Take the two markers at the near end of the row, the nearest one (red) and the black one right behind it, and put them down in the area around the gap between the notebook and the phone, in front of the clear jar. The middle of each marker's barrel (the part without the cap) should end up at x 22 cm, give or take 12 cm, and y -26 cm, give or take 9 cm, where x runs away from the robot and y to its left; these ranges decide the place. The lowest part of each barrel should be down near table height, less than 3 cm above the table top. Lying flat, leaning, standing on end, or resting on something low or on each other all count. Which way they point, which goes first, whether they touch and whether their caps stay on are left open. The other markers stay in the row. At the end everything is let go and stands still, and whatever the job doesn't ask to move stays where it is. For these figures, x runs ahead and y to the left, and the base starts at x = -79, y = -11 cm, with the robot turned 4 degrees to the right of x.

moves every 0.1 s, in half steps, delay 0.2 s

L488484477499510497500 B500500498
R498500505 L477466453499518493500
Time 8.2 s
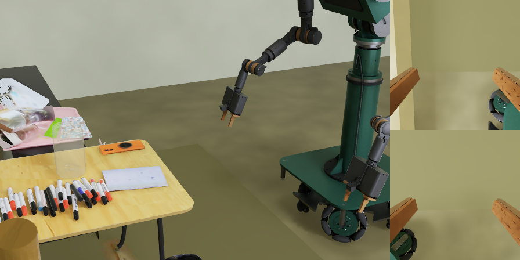C523 R537741843470595490463498593072e623646886 L636743659468594488460498592072e725641689 E500548

R498500505 L461448426498528490492
R498502505 L454436407499536488492
R498502505 L447430398496538489492
R498500504 L445428397496538489494
L444428399497538488492
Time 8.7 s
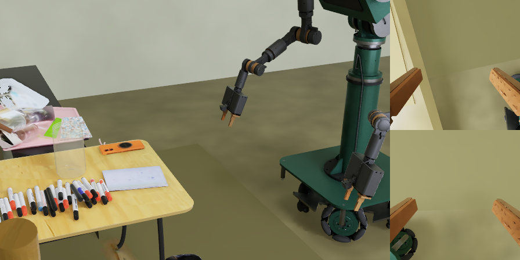C523 R537741843469595490463498593072e623646886 L629732643475597495485502599064e720641662 E500548

L445428397495538487494
L445426397496538489492
L446426400496538489494
L445426397497536488492
L444426399497536488493
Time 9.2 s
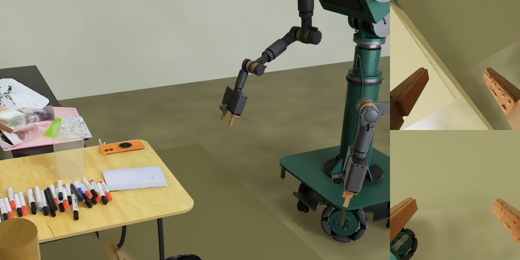C523 R537741843469595490463498593072e623646886 L616714618486599500523503597052e702629626 E500548

L444426403496536489492
L445428408498534490494
L455442430499526493495
L463456451499518497500
L479478478500508500500
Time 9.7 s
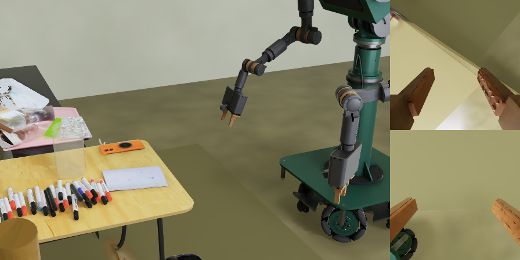C523 R537741844469595490463498593072e623646886 L604696592499600500556501583041e681615609 E500548

L491492496
L497498503
L498498504
L498498504
hold
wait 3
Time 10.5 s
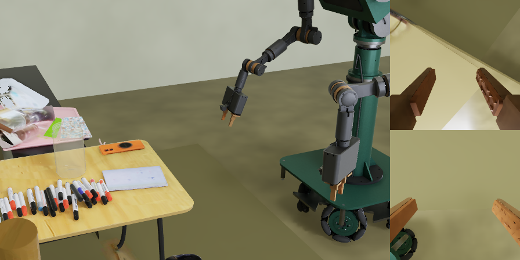C523 R537741844469595490463498593072e623646886 L600692587500600499561501579039e674611607 E500548

B502495498
B504491496
B505486494
B507483493
B508482493
B508482492
B508482492
B508482492
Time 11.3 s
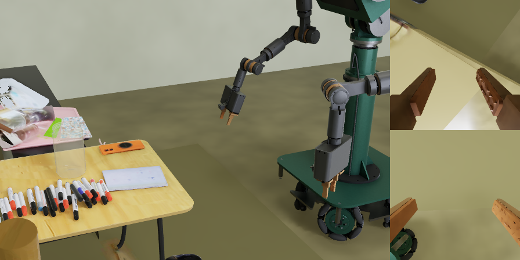C523 R535741849469595490464498593072e622646890 L595692591500600499562501579039e670611610 E500548

B509482492
B509482492
B509482492
B508482493
B508482493
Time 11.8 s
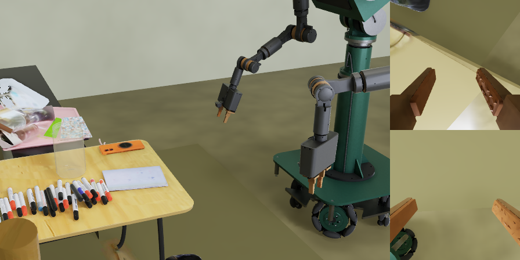C523 R531741856469595491466498594072e619646895 L586692597500600499563501577039e662611614 E500548

B508482492
B509482492
B509482492
B509481492
B508481492
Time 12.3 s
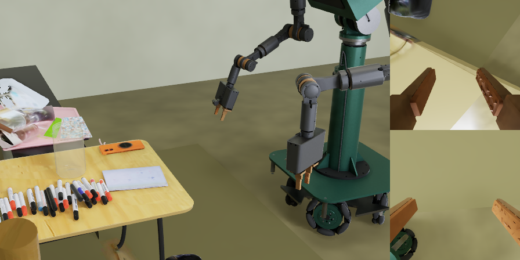C523 R528741863469595492468498595072e617646901 L578692603500600499565501576039e654611619 E500548

B508482492
B508482492
B509482493
B509482493
B509482492
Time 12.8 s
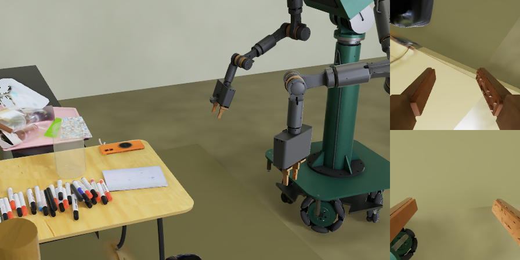C523 R525741870469595492470498595072e614646906 L570692609500600499566501575039e646611624 E500548

B508482492
B508482492
B508482492
B509482492
B509482492
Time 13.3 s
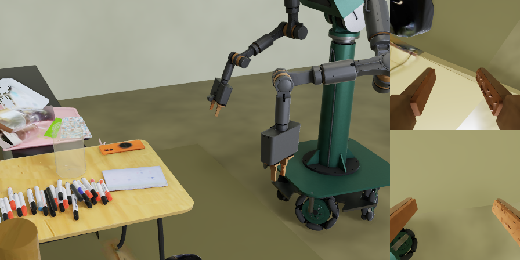C523 R522741877469595493471498596072e612646912 L562692615500600499568501574039e639611628 E500548

B509482492
B508482493
B508482493
B508482492
B509482492
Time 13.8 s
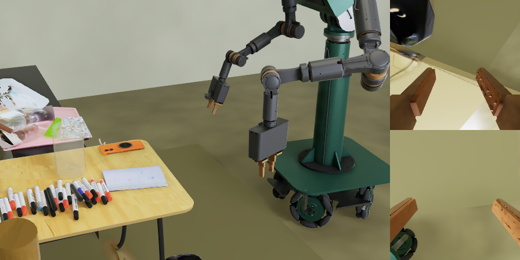C523 R520741884469595493473498596072e610646917 L555692622500600499569501572039e631611633 E500548

B509482492
B509482492
B508482492
B508482493
B508482493
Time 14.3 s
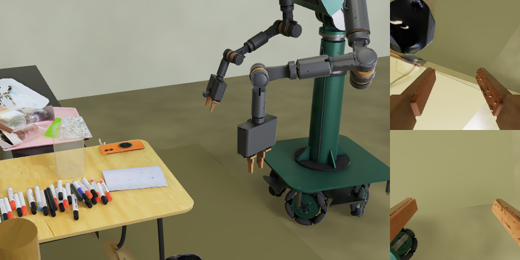C523 R517741892468595494475498597072e608646923 L547692628500600499570501571039e624611639 E500548

B509482492
B509482492
B509482492
B509482492
B508482492
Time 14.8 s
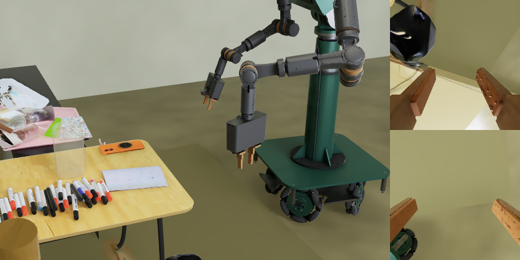C523 R514741899468595495477498597072e606646928 L540692635500600499572501570039e616611644 E500548

B508482492
B508482492
B509482492
B509482492
B509482493
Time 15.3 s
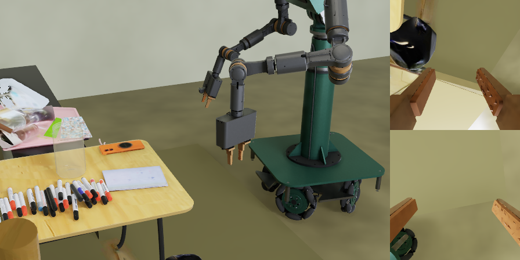C523 R512741906468595495479498598072e604646934 L532692642500600499573501568039e609611650 E500548

B509482493
B509482492
B508482492
B508482492
B508482492
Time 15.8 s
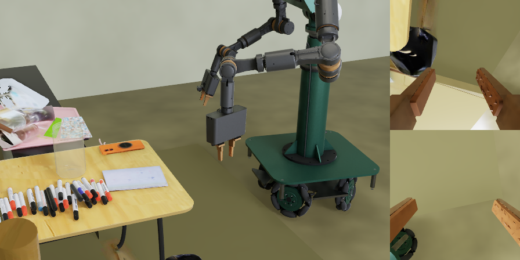C523 R510741914468595496481498598072e603646939 L525692649500600499574501567039e602611655 E500548

B509482492
B509482492
B509482492
B509482493
B509482493
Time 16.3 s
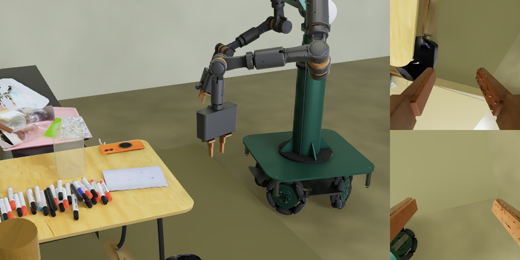C523 R508741921468595496483498598072e601646945 L518692657500600499576501565039e595611661 E500548

B509482492
B508482492
B508482492
B508483492
B509483492
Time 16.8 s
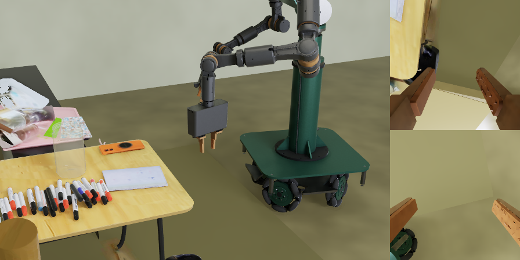C523 R506741929468595497484498599072e599646951 L511692664500600499577501564039e588611667 E500548

B509483492
B509482492
B509482492
B509482492
B509482493
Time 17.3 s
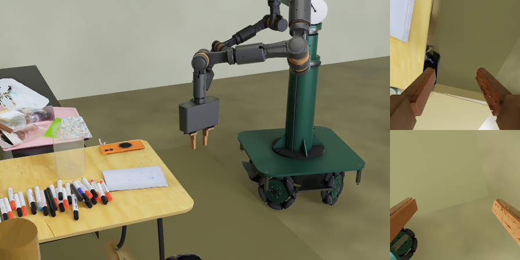C523 R504741936468595498486498599072e598646956 L504692671500600499578501562039e581611673 E500548

B508482493
B508482493
B508482492
B509482492
B509482492
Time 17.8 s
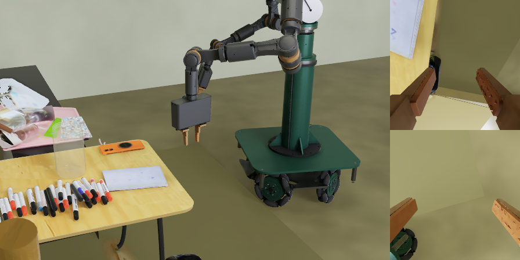C523 R502741944468595498488498599072e597646962 L497692679500600499579501561039e575611679 E500548

B509482492
B509482492
B509483492
B509483492
B508483492
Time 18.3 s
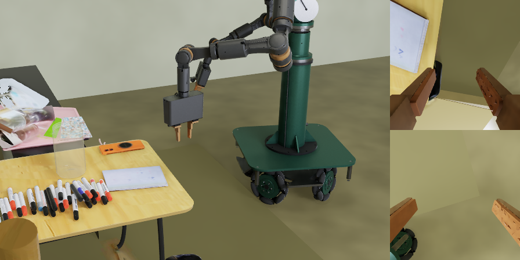C523 R501741951468595499490498599072e596646968 L491692687500600499580501559039e568611685 E500548

B508482493
B508482492
B509482492
B509482492
B509482492
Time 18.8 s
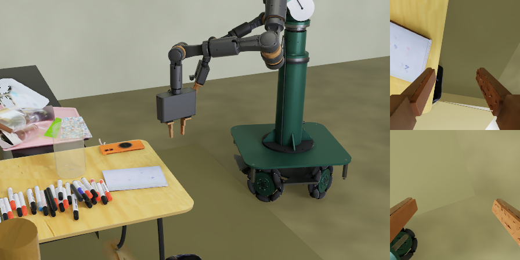C523 R500741959468595499492498600072e595646974 L484692695500600499581501558039e562611691 E500548

B508486493
B506491493
B505495492
B503498492
B503499492
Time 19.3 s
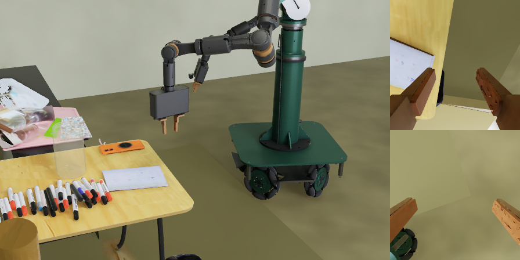C523 R499741966468595500494498600072e594646979 L478692702500600499583501556039e556611697 E500548

B503499492
B503499493
B503499492
B503499492
B503499492
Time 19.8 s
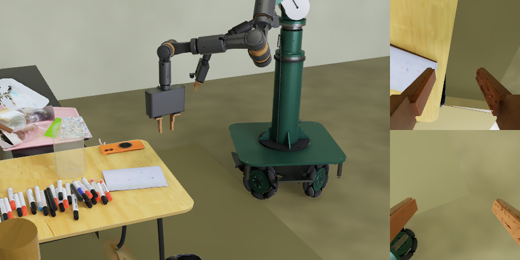C523 R500741968468595501496498600072e596646979 L475692704500600499584501555039e552611698 E500548

B502499492
B502499493
B502499493
B502499492
B503500492
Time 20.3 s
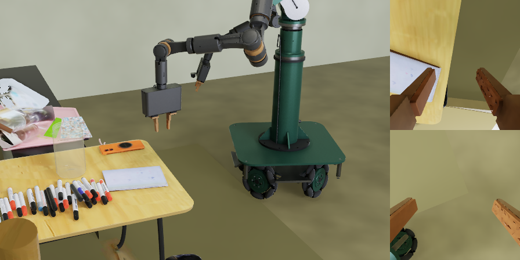C523 R502741970468595501498498600072e598646979 L471692707500600499585501553039e548611699 E500548

B503500492
B502500492
B502499492
B502499493
B502499492
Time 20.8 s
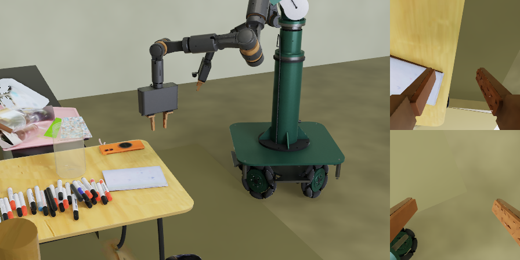C523 R504741972468595502500498600072e600646979 L468692709500600499586501552039e545611700 E500548

B502499492
B502499492
B502499492
B502499492
B502499493
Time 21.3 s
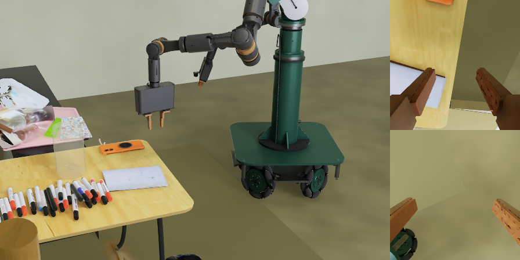C523 R506741974468595503502498600072e602646980 L465692712500600499587501550039e541611702 E500548

B502499493
B502499492
B501499492
B501499492
B501499492
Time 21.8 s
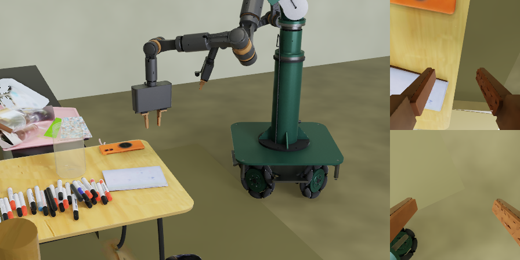C523 R508741976468595503504498600072e604646980 L462692715500600499588501548039e538611703 E500548

B501499492
B501499492
B501499493
B501499493
B500499492
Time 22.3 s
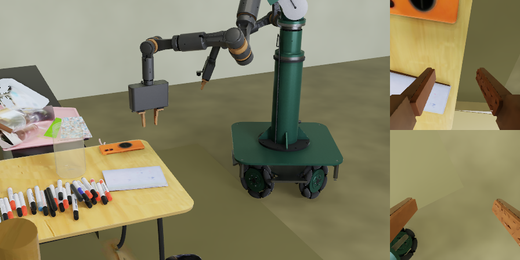C523 R510741978468595504506498600072e606646980 L459692718500600499589501546039e535611704 E500548

B500499492
B500499492
B500498492
B499498492
B499498492
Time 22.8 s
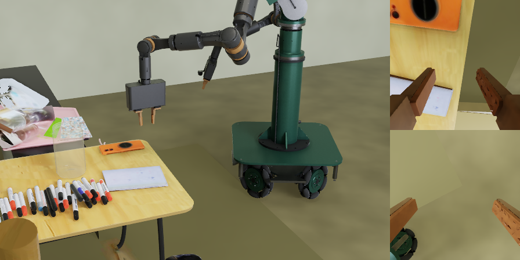C523 R512741980468595504507498600072e608646980 L456692721500600499589501545039e532611706 E500548

B499498493
B499498493
B498498492
B498498492
B498498492
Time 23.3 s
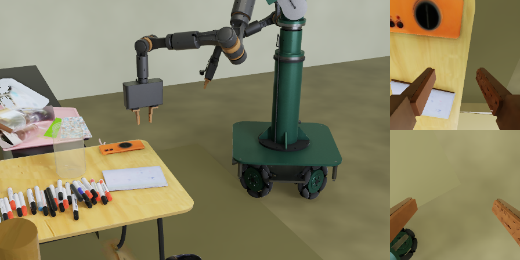C523 R514741981468595505509498600072e610646980 L454692724500600499590501543039e529611707 E500548

B498498494
hold
hold
hold
hold
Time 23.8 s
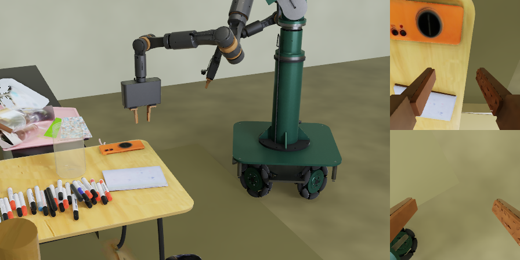C523 R516741983468595506511498599072e612646980 L452692726500600499591501542039e527611708 E500548

hold
B500503500
B501508500
B501513500
B502517500
B502519500
B503520500
B503520500
B503520500
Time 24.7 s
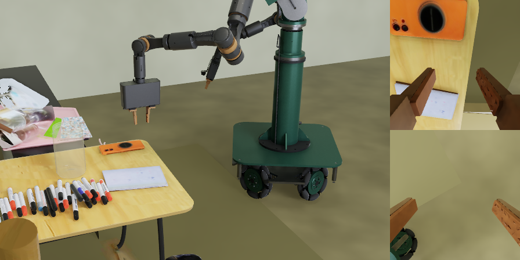C523 R516741979468595506511498599072e612646976 L451692723500600499591501542039e526611705 E500548

B503520500
B503520500
B503520500
B502520500
B502520500
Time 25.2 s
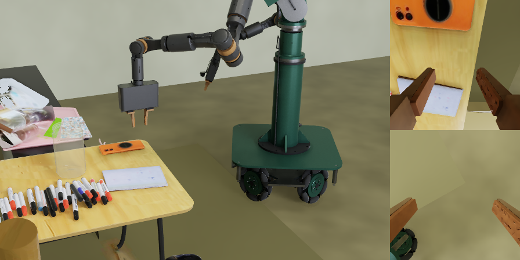C523 R515741973468595506511498599072e611646970 L450692716500600499591501542039e525611699 E500548

B502520500
B503520500
B503520500
B503520500
B503520500
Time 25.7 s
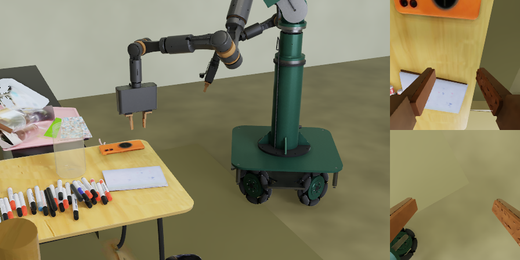C523 R514741967468595506511498599072e610646964 L449692710500600499591501542039e524611693 E500548

B503521500
B503521500
B503521500
B502520500
B502520500
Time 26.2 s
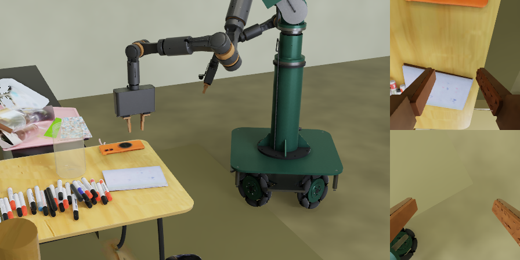C523 R512741961468595506511498599072e609646958 L448692704500600499591501542039e523611687 E500548

B502520500
B503520500
B503520500
B503520500
B503520500
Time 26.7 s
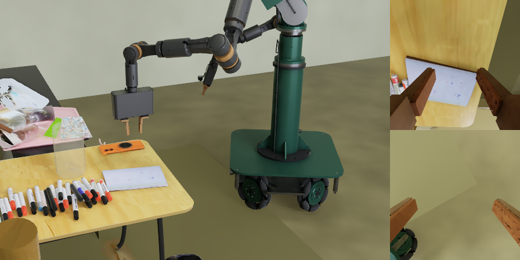C523 R511741955468595506511498599072e608646951 L447692698500600499591501542039e522611680 E500548

B503520500
B503520500
B503520500
B503520500
B502520500
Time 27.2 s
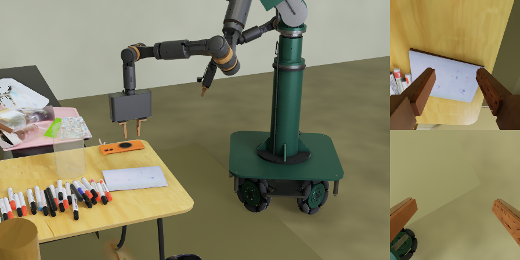C523 R510741948468595506511498599072e606646945 L446692692500600499591501542039e521611674 E500548

B502520500
B502520500
B503520500
B503520500
B503520500
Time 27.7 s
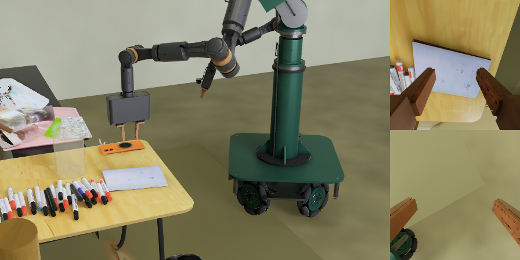C523 R509741942468595506511498599072e605646939 L445692685500600499591501542039e520611668 E500548

B503520500
B503520500
B503520500
B503520500
B502520500
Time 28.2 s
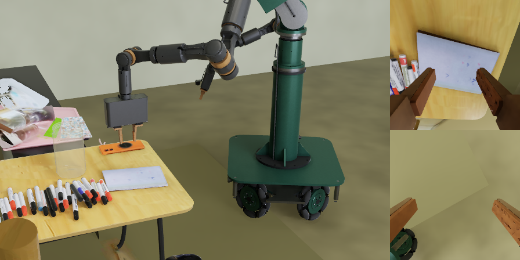C523 R508741936468595506511498599072e604646933 L443692679500600499591501542039e519611662 E500548

B502520500
B502520500
B503520500
B503520500
B503520500
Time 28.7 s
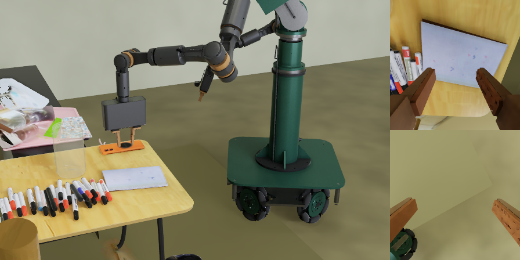C523 R507741930468595506511498599072e603646927 L442692673500600499591501542039e518611656 E500548

B503520500
B503520500
B503520500
B503520500
B502520500
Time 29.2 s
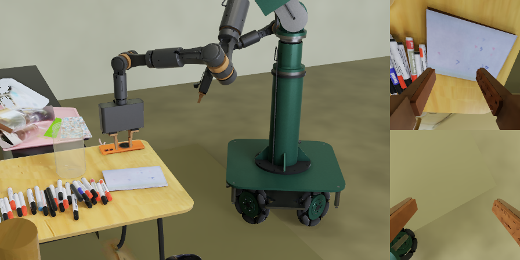C523 R506741924468595506511498599072e602646921 L441692667500600499591501542039e516611649 E500548

B502520500
B502521500
B503521500
B503521500
B503520500
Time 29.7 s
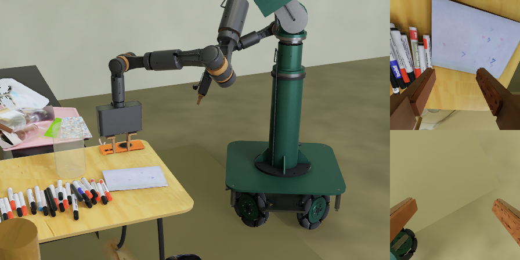C523 R505741917468595506511498599072e601646914 L440692661500600499591501542039e515611643 E500548

B503520500
B503520500
B503520500
B503520500
B503520500
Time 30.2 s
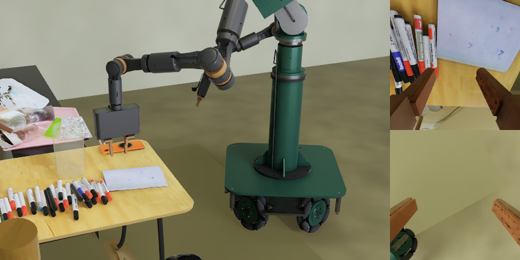C523 R504741911468595506511498599072e600646908 L439692654500600499591501542039e514611637 E500548

B502520500
B502520500
B502520500
B503520500
B503520500
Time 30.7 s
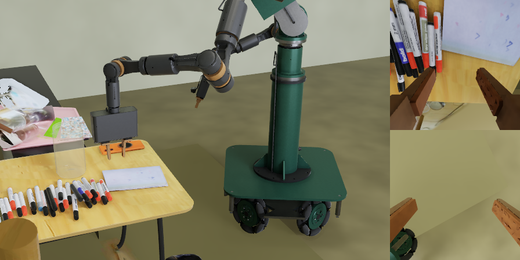C523 R503741905468595506511498599072e599646902 L438692648500600499591501542039e513611631 E500548

B503520500
B503520500
B503520500
B503520500
B503520500
